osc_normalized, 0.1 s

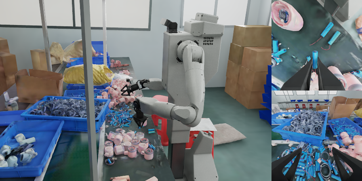R 453 -251 206, 93 0 -36, 0 -100 0, 89. L 335 117 61, -8 -15 -98, -63 77 -7, 14. Camera 546 1735 947, -10 -93 -34, -99 11 0

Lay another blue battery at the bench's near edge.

[0.000, 0.000, 0.000, 0.000, 0.000, 0.000, -0.98, -0.074, 0.022, -0.004, 0.008, 0.010, -0.117, 1.00]
